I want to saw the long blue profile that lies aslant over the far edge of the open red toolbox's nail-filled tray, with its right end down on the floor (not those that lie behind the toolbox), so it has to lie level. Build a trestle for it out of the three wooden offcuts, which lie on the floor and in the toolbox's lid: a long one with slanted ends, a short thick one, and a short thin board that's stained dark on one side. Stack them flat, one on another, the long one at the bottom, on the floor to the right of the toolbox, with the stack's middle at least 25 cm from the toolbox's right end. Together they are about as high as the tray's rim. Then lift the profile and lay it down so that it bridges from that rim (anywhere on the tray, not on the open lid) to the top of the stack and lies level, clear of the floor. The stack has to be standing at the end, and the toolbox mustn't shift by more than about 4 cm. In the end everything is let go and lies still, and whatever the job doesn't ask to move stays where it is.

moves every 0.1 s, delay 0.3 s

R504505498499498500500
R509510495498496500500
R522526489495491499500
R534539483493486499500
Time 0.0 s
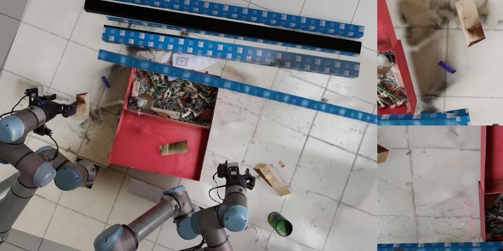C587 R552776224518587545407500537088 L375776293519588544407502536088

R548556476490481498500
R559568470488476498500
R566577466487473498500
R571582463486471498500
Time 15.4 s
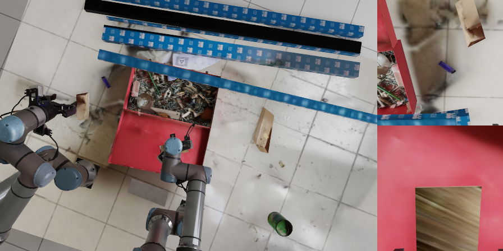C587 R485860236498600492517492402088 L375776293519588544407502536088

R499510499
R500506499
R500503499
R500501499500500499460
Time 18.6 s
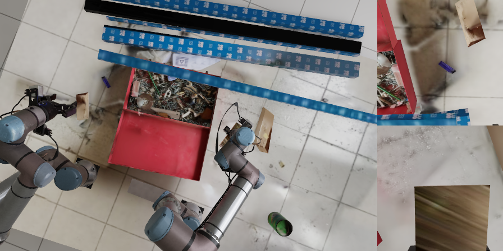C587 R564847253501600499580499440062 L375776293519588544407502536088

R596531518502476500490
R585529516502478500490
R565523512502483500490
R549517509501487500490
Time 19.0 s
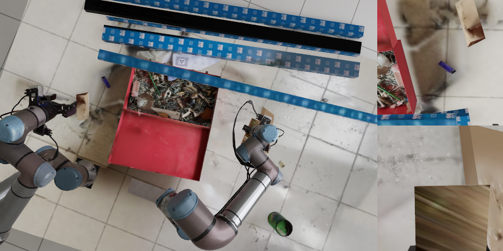C587 R591854258500600502591500460062 L375776293519588544407502536088

R531511506501492500490
R519506503500495500490
R510503502
R505501500
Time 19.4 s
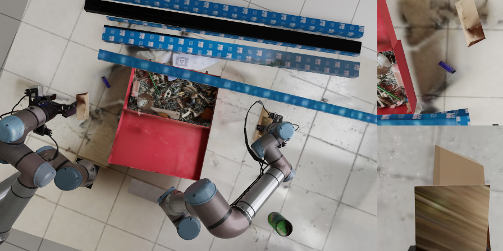C587 R608860261500600503597501474062 L375776293519588544407502536088

R502500500
hold
hold
hold
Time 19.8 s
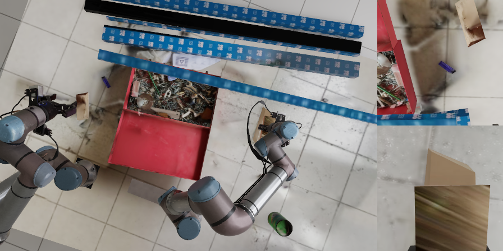C587 R611861262500600503597501477062 L375776293519588544407502536088

R501506499
R501512499
R501518499
R501522499
R500522499
R500520499
R500514499
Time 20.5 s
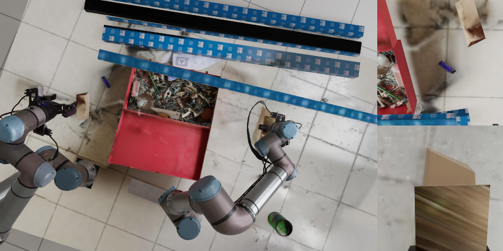C587 R611862262500600503597501477062 L375776293519588544407502536088

R500509499
R500506499500500500526
R500504499500500500526
R499503499500500500526
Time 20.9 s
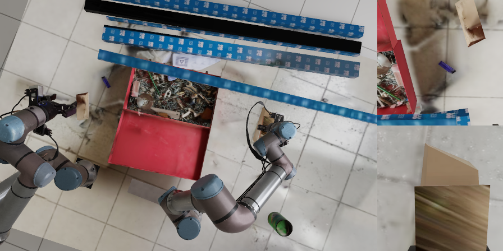C587 R612867262500600503597501477062 L375776293519588544407502536088

R499502499500500500526
R499502499500500501519
hold
hold
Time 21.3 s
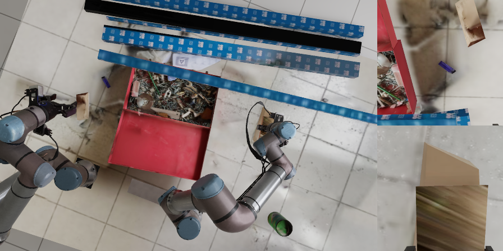C587 R612868262500600503597501478068 L375776293519588544407502536088

hold
hold
hold
hold
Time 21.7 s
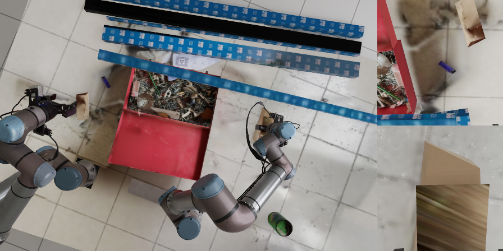C587 R611869262499600503597501478088 L375776293519588544407502536088

hold
R500493500 L500492500
R500486500 L500484500
R497471500 L500462500
R494457501 L500443500
R477456503 L500431500
R461459506501499499500 L500424500
R437466509 L500435500
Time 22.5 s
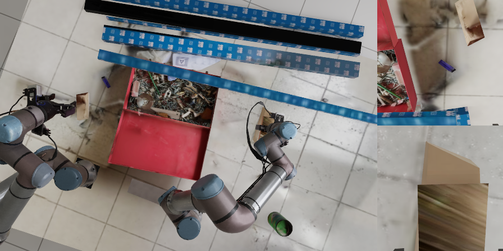C587 R611867261499600503597502478088 L375773293519588544407502536088

R417473510501498499500 L500448500
R403479512501497500500 L500466500
R394482513501497500500 L500480500
R390485513502497500500 L500489500
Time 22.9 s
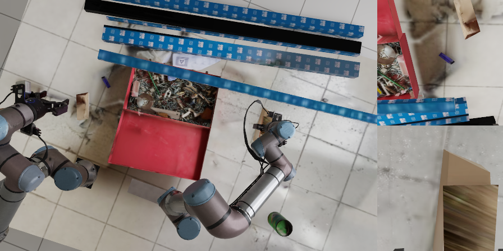C587 R603857263499600503598502478088 L375755293519588544407502536088

R388487513502497499500 L500495500
R386489513502497499500 L500498500
R386490514502497499500
R386492513501497499500
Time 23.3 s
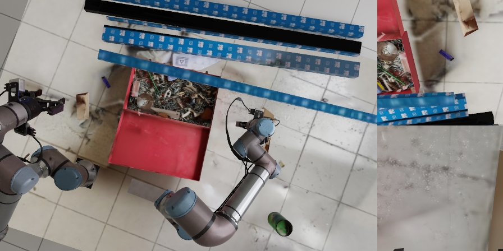C587 R579852266499600504598502480088 L375749293519588544407502536088

R386494513501497499500
R386496513501497499500
R386497513501497500500
R386498513502497500500
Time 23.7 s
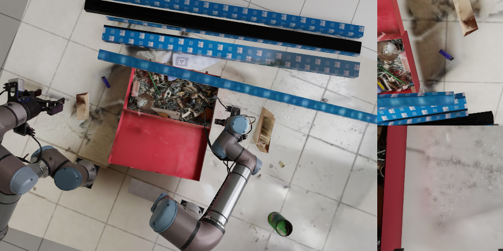C587 R555850270499600506598502483088 L375748293519588544407502536088

R386499513502497500500
R386499513502497499500
R386499513502497499500
R385500513501497499500
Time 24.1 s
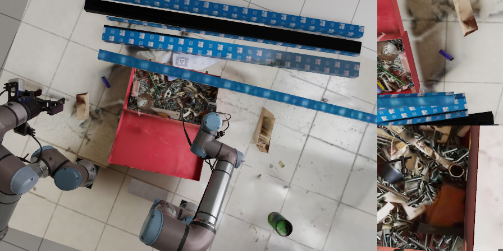C587 R528849273499600506599502485088 L375748293519588544407502536088

R386500514501497499500
R386500514501497500500
R386500514502497500500
R385500514502497500500
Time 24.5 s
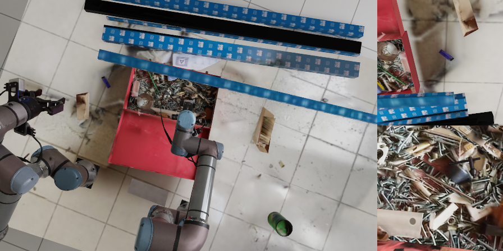C587 R497849277500600508599501488088 L375749293519588544407502536088

R385500513502497499500
R385499514502497499500
R385500513501497499500
R385500513501497499500
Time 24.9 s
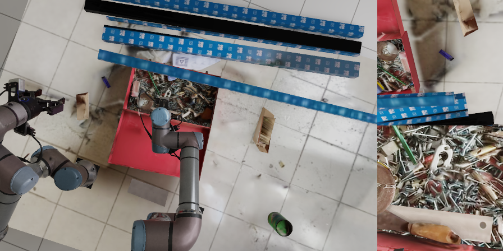C587 R473849281500600508600501490088 L375749293519588544407502536088

R385500513501497500500
R385500513501497500500
R385501513502497500500
R385502513502497500500
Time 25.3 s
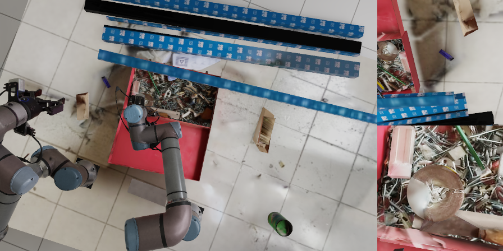C587 R442849285500600510600501493088 L375748293519588544407502536088

R385504513502497499500
R386508513501497499500
R386511513501497499500
R387517513501497499500
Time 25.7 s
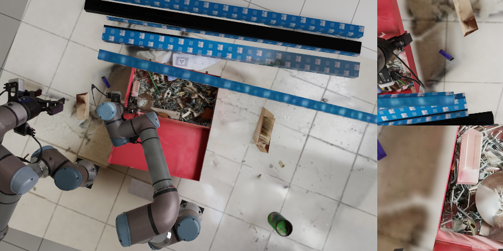C587 R414849289500599511600501496088 L375748293519588544407502536088

R388522513502497500500
R393531512502497500500
R398539511502497500500
R416546509
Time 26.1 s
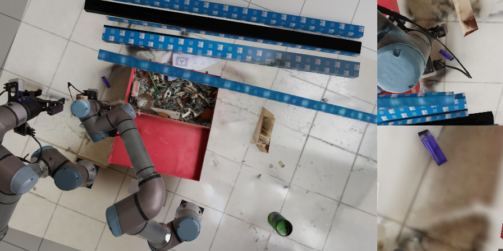C587 R387852292500599512600500498088 L375748293519588544407502536088

R432550507
R454545504
R471538502
R484526501
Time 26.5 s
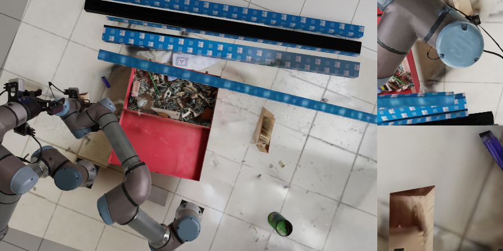C587 R363860296500599513600500501088 L375748293519588544407502536088

R492516500
R496509500
R498504500
R498502500
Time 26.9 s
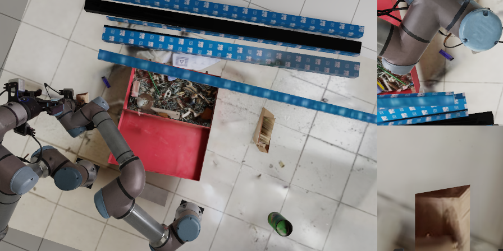C587 R354869296500599513600500501088 L375748293519588544407502536088

hold
hold
hold
hold
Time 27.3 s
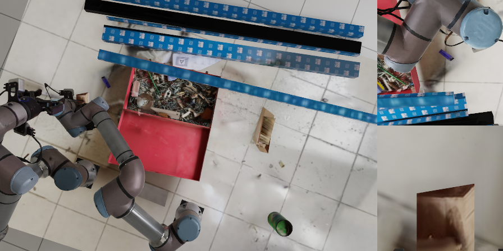C587 R354871296500599513600500501088 L375748293519588544407502536088

hold
R498503501
R497506502500499500500
R497511502
R498514502
R499515501
R499515501
R500512500
R500509499
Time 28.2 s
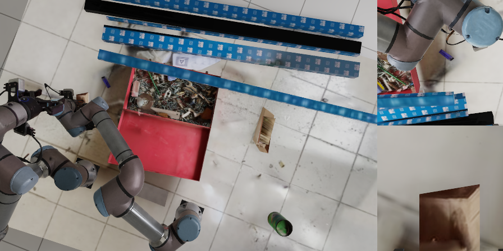C587 R353873297500599514600500502088 L375748293519588544407502536088

R501505499
R501503499
R501501499500500500460
R501500499500500500460
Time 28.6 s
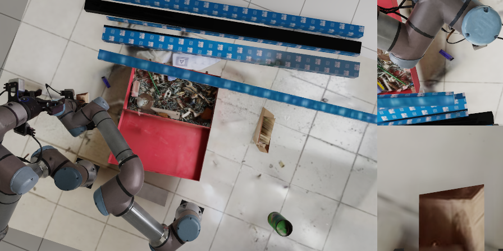C587 R353876297500599514600500502088 L375748293519588544407502536088

R501500499500500500460
hold
R500499500500500500460
R500499500500500500460
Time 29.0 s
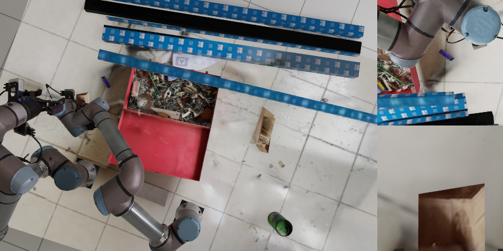C587 R353876297500599514600500502080 L375748293519588544407502536088

R500499500500500500460
R500493501500500500460
R500486501
R504468501
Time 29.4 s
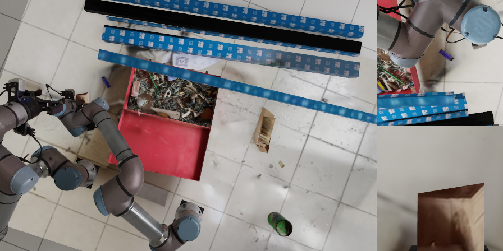C587 R353877297500599514600500502060 L375748293519588544407502536088

R507449501
R526438499
R544434496501501500490
R567437493501502500490
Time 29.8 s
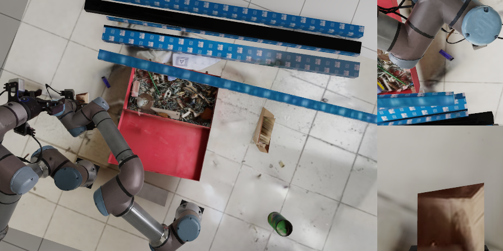C587 R353874297500599514600500502060 L375748293519588544407502536088

R584443489500503500490
R597450488500504500490
R605456486500504500490
R610464485501503501490
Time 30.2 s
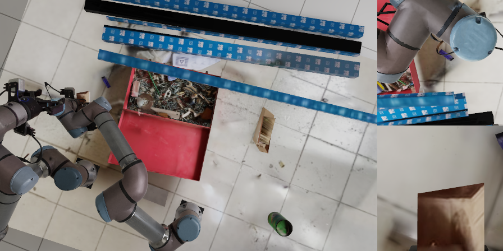C587 R362859296500599514600500501060 L375748293519588544407502536088

R613471484501503501490
R615479484501503501490
R616485484501503500490
R617490484500503500490
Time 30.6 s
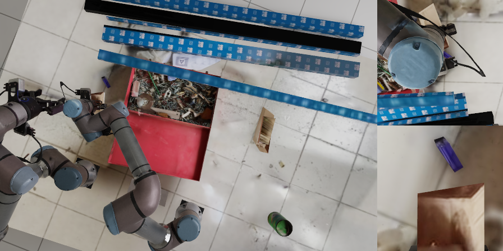C587 R386848293501599514600500498060 L375748293519588544407502536088

R617494484500503500490
R617496483500503500490
R617498483501503501490
R617498483501503501490
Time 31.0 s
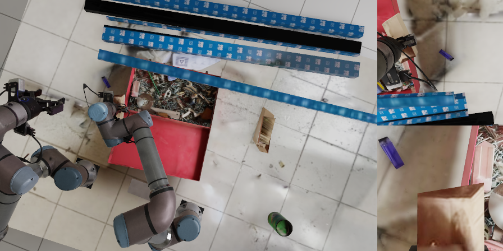C587 R411845290501599515600500496060 L375748293519588544407502536088

R617499483501503501490
R617499484501503500490
R617499484500503500490
R617499484500503500490
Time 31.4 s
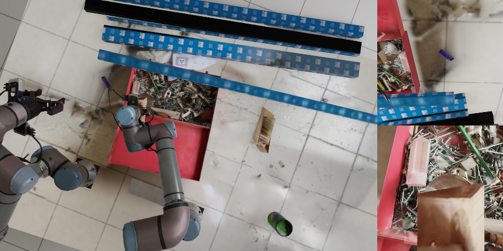C587 R443844286501599515600500493060 L375748293519588544407502536088

R617499484500503500490
R617499484501504500490
R617499484501504500490
R618499483501504500490
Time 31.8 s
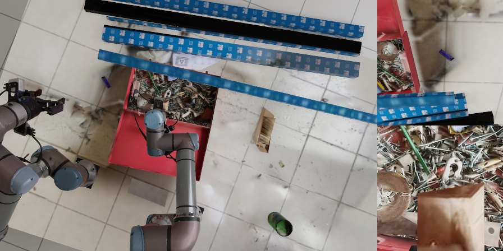C587 R471844282501599515600500490060 L375748293519588544407502536088

R618499483501503501490
R618499483501503501490
R617499484
R617500484501503500490
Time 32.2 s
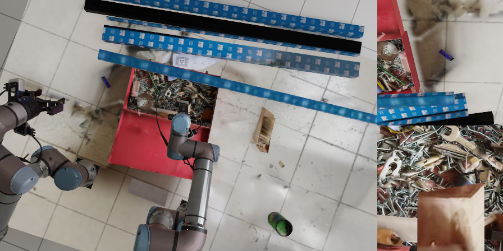C587 R500844278502599516599500487060 L375748293519588544407502536088

R617501483500503500490
R618503483500503500490
R618505484500503500490
R619507484500503500490
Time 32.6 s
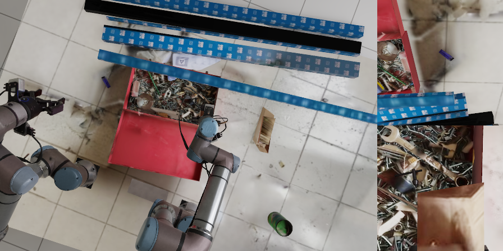C587 R524844275501599516599501485060 L375748293519588544407502536088

R618509484501503500490
R618512484501503501490
R618514484501503501490
R616517484501503501490
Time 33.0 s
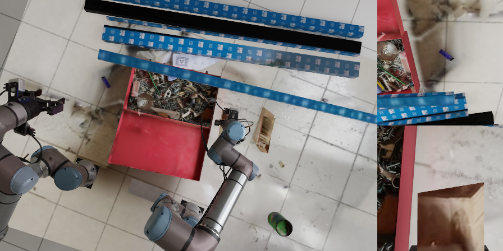C587 R552844271502599516598501483060 L375748293519588544407502536088

R614518485500503500490
R603518486500503500490
R592517487
R571513490
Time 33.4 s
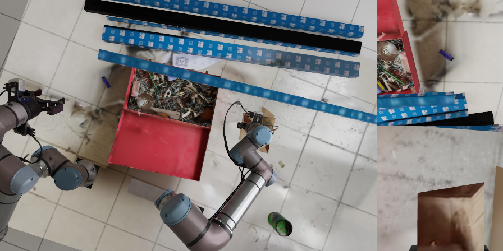C587 R584848267502599517598501480060 L375748293519588544407502536088

R554510492500502500490
R535507495
R521504497
R511502499
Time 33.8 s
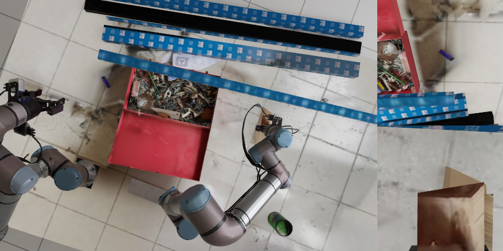C587 R605852264502599517598501478060 L375748293519588544407502536088

R506501500
R503500500
hold
hold
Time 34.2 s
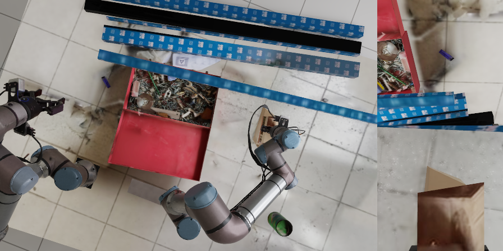C587 R613853263503599516597501477060 L375748293519588544407502536088

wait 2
R500506500
R500512500
R500518500
R499522499
R499522499
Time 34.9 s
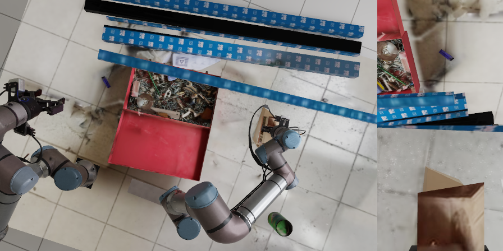C587 R613853263503599517597501477060 L375748293519588544407502536088

R499520499
R499514499
R499510499
R499506499501500500528
